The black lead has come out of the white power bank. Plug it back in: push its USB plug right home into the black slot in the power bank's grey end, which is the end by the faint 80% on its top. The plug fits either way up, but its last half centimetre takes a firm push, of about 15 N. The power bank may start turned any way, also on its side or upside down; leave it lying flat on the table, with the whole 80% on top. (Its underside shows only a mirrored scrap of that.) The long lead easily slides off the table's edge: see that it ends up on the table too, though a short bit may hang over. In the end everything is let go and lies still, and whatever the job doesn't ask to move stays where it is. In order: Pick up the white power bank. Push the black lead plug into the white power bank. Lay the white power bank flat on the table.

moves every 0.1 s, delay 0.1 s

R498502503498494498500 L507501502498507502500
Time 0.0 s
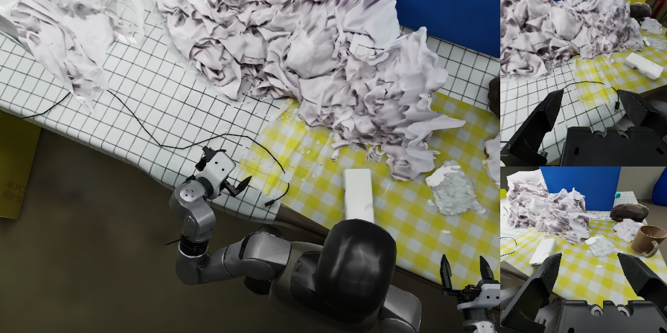C577 R623749255502528596599509495083e583750197 L495748309558558557570500428082e471744250

R495503507495489496500 L513503504496513505500
R491507513492480491495 L525506505493525509500
R488509516490474487500 L534509505492532512500
R486511518489470484495e533481499 L540511502492537515500e487461539
R486512518490469484500e533479501 L541514499492537515500e493458541
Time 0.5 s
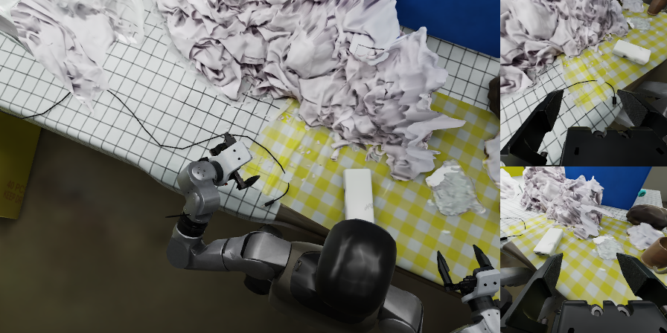C577 R619751260482538591598498521078e590748198 L504749311564570533544501410082e467737260

R485512518492469484500 L544516496494537515500
R485511519495470484500 L545516494495536515500
R486512519496470481495 L544519490497536517500
R487513519497470480495e527483516 L542522488498535518500
R487513519500470479495e525482517 L540528484499534519500
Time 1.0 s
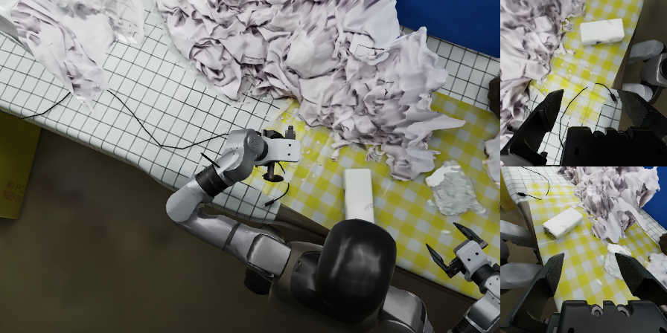C577 R613756269456556570574479564074e604741202 L526752310552585496486505401082e471720281

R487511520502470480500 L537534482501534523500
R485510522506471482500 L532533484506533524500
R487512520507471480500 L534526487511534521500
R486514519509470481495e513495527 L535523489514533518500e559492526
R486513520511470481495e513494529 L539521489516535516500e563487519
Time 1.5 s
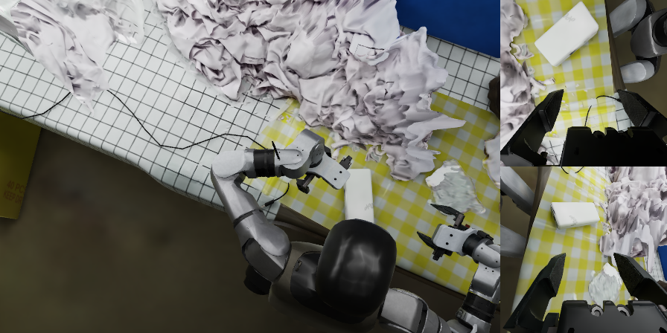C577 R606761278447567552529457586070e612738213 L546763301520596480434498425082e494723300

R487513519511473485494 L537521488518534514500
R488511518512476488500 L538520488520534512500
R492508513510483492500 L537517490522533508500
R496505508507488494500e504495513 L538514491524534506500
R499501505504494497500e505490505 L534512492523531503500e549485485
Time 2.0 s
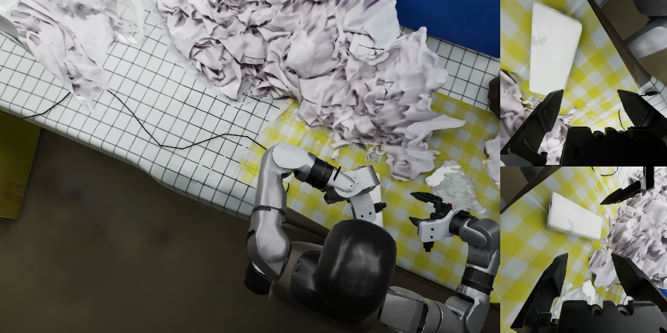C577 R601765285443570543489442581063e615739224 L563773292495600501405496470082e521720303

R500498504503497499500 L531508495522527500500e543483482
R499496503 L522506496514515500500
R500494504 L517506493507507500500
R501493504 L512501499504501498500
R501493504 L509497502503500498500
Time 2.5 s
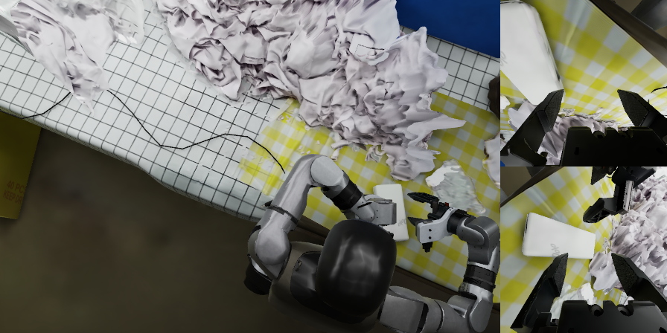C577 R601767285442571541485441580063e616737225 L573778287496597523400496500082e537717297

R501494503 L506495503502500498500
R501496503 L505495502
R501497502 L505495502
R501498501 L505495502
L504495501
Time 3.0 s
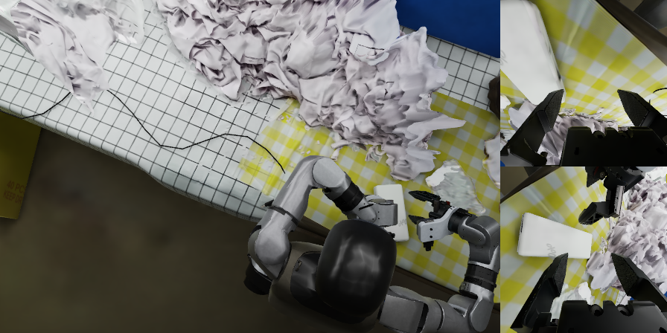C577 R601766286442570542485440578063e616737225 L573778287496597524400496500082e537718296

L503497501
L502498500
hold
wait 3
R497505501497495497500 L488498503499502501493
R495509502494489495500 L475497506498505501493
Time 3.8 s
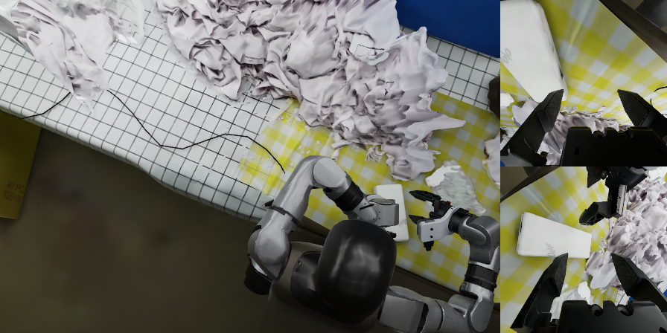C577 R601765287442570542484440578063e616736227 L574777288498597525400498500081e536716297

R494513502490479491500 L454496505491517505489
R494517499487472488500 L439497503486527510492
R494517496486469485506e499484546 L434499497481536513489
R496517494487468483506e498475543 L438503487478542515493
R498516493489468481506 L442503487477541515489
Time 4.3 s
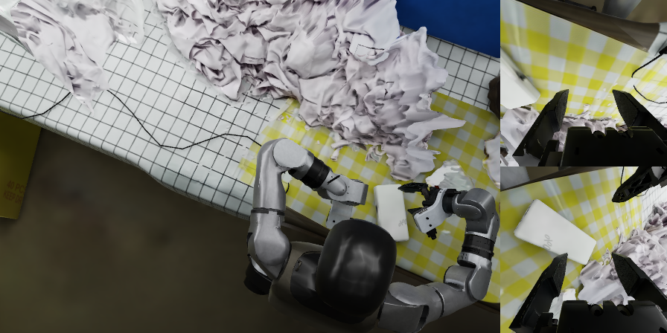C577 R598767289445582514448453571066e616733242 L553774293494599511404491527064e516711304

R498517493490467481500 L444503488477540515492
R499517493493467480505 L445504491478539515489
R502514494496467479500 L444505492478538515492
R502515495499467479505 L447507495480535514489
R503513498501467478500 L451508496482531513492
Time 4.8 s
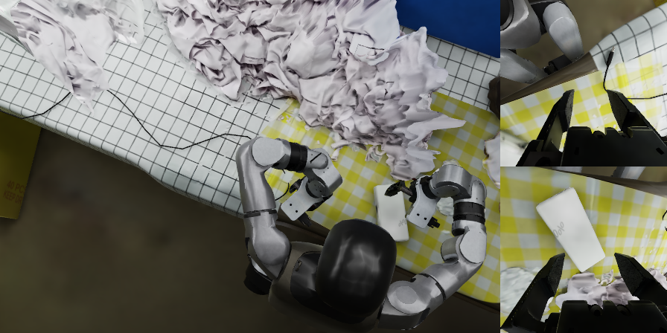C577 R596772289470594486410477538074e612725257 L530775289474596488437493578047e506711304

R502512500504469481505 L462509498488521510489
R502510501505472482500 L470509499492514507493
R502509503505480487505 L482506500496507504500
R501509504504486491500 L490503499498503502500
R501506503502492495500e497499503 L496501499
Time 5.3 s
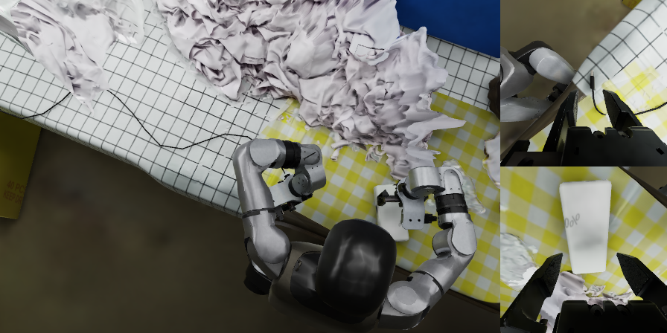C577 R596777288497599485400497499081e608726261 L518778289461591484460500592036e504715304

R502502503501496496500e499495503 L497501498
R505500501500498496500 L497501498
R503501501 L497501498
R502500501 L497501498
R502500502 L497501498
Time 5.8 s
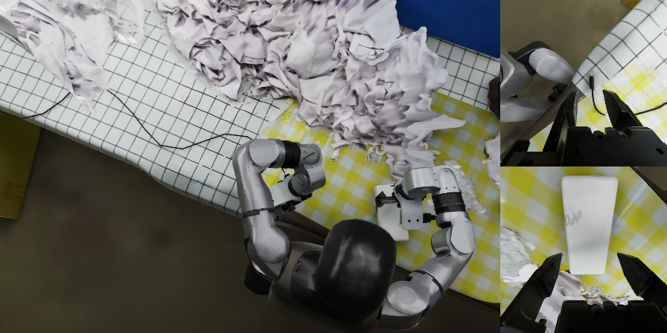C577 R596778288499599486400498495082e608726262 L518778289461591483460500592036e504715304

L498501499
hold
hold
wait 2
R499508501501501500500 L498507501503500502500
R499516502502501500500 L496515503507500503500
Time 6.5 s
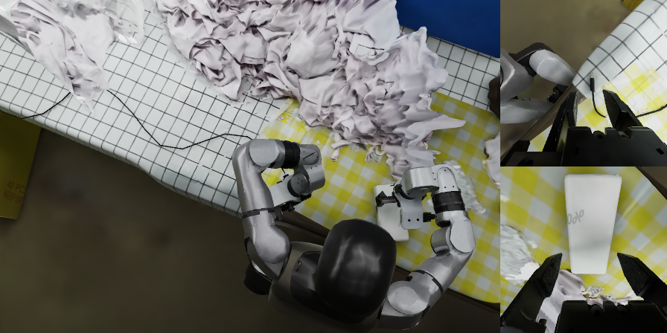C577 R596778289501599486400500493082e607727262 L517779288460590483460500592036e504715304

R499519502 L495519505509499504493
R501517502 L495519505510499504493
R501516502 L497515504507500502495
R502518501 L499511502504500501500
R502513499 L500508502
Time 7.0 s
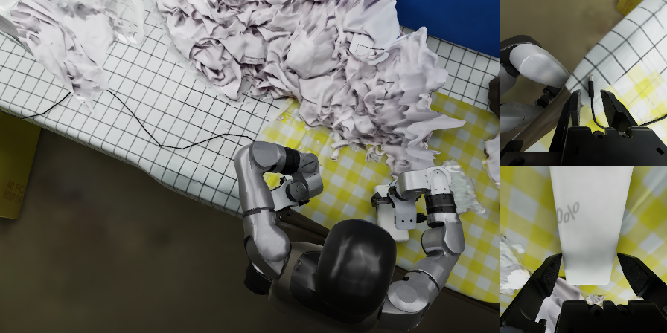C577 R595786289500599488400500495082e605732262 L515786289456589491459489591028e505720304

R502506499 L501508501
R501502498 L500505501
R501501498 L501502502
L501501501
L502501501
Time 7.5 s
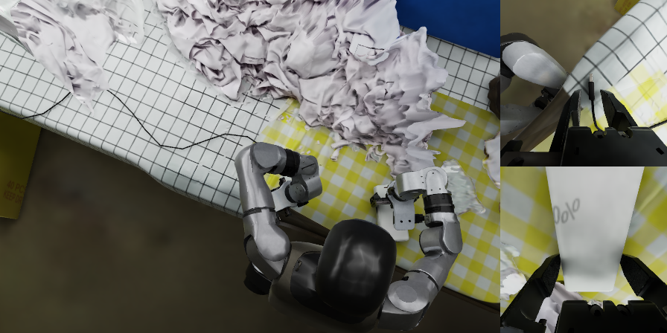C577 R595788289501599488400501495082e604733262 L515788289455589492460488591028e505722304

hold
hold
hold
R500500500500500500460 L501500501500500499473
R500500500500500500460 L501500500500500499473
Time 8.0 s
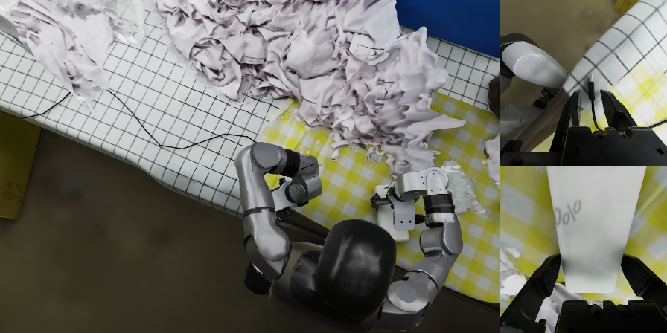C577 R596788289501599488400500495076e604733262 L515788289456589491460489591021e506722304

R500500500500500500460 L500500501500500500487
R500500500500500500460 L499500500500500500493
R500500500500500500460 L499500501500500500493
L499499500500500500493
hold
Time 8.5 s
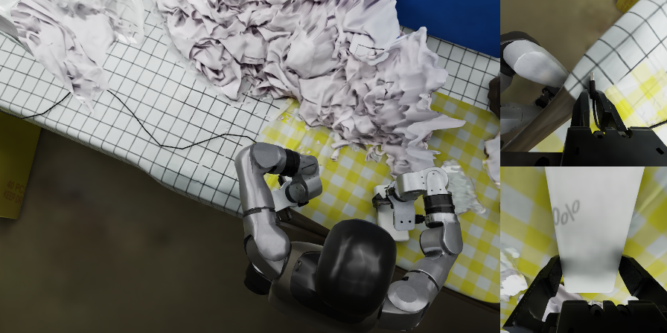C577 R595788289501599488400500495072e605733262 L515788289457590491459489591008e505721304

hold
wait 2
R498491501 L502492501500497501493
R497481502500501501490 L504485503500495501493
R490476505501513510490 L506483502500481502493
R483477509502524518490 L507487501500469504493
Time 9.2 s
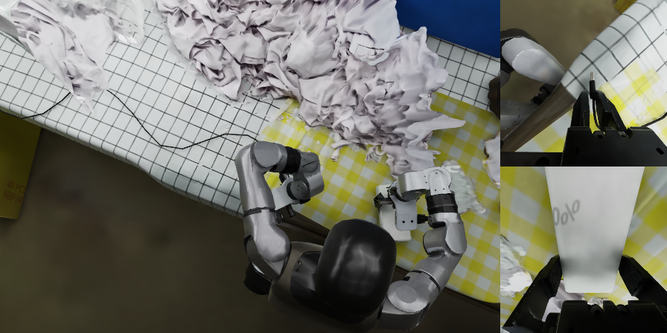C577 R596785289500599488400500497072e606731261 L516785291456590492456487589008e505719304

R482483510503532523490 L508491501500460505493
R481486512506534524490 L509493501500459505493
R481489513509535525490 L509494501500458505493
R482487517512535524490e517506466 L509494502500458505493
R482485521516535523490e514508463 L510495503499458505493
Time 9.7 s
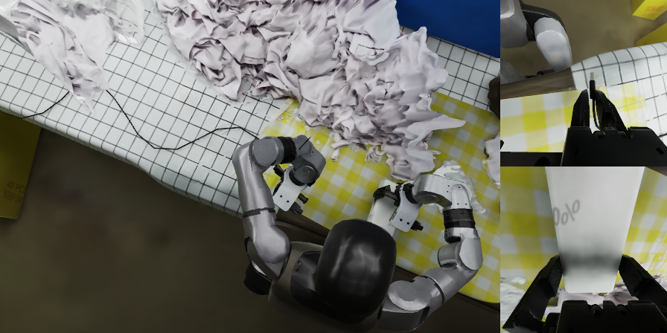C577 R591782290469595499414472542072e613731252 L519782292460587469417480552008e504716304

R484486521518535521490 L510495503499459505493
R481485522521534519490 L511495504498459505493
R485483524523535516490 L511495503497458505493
R488482525525535513490 L512496504496458504493
R490480526527535511490 L511497504496458504493
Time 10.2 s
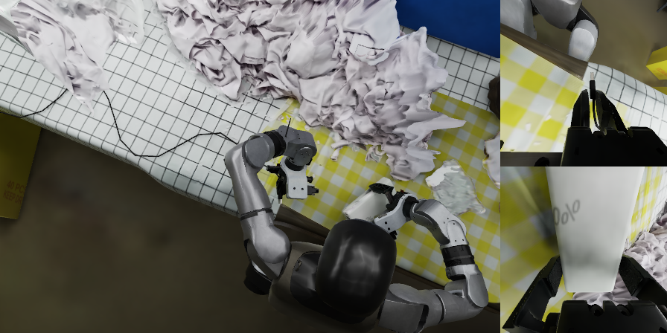C577 R584782294455580539455442568072e615737233 L523780294478583449404473496008e500715303

R491480525529535508490 L511497504496459503493
R491479524529536506490 L512496505496459503493
R493479523528533503490 L513496504495459502493
R493480520525529501490 L513496504494459502493
R494483514518520498490 L514496504494459501493
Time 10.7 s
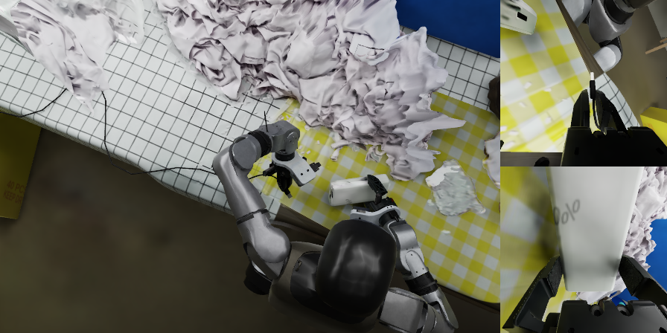C577 R579778301479555581497417556072e605750221 L526779297509580441426466443008e494713301

R492484511513513498490 L514496505494459500493
R493486507509505498490 L514496506494459499493
R496490504505502499490 L516495506494460498493
R497492502504500500490 L517494507494464498493
R497492502504500501490 L517493507495468498493
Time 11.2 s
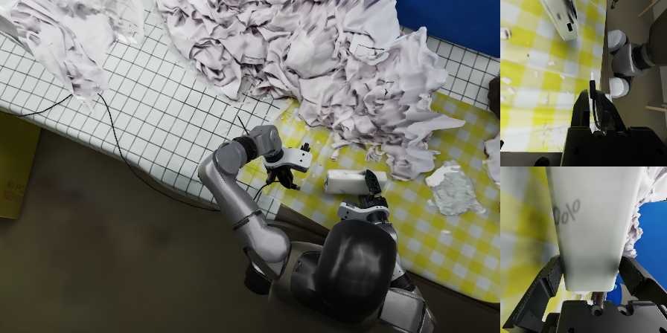C577 R577776304492546588502412547072e597756221 L530778300542577451472460413008e487712297

R496492502504500501490 L515493507496477498493e491502494
R496492502504500501490 L513492506497484498493e494502496
R497493501 L511493504499493498493
R497494501 L508494504501497498493
R498497500 L505496502
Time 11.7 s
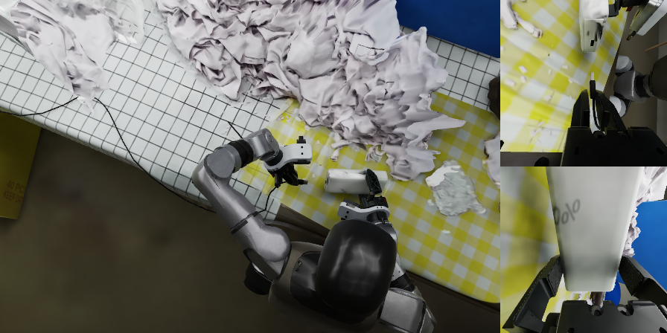C577 R577775305493544589502411545072e597756221 L534777302554575461497456410008e484712295

L504496502
L504497501
L504497502
L503497501
L502498501
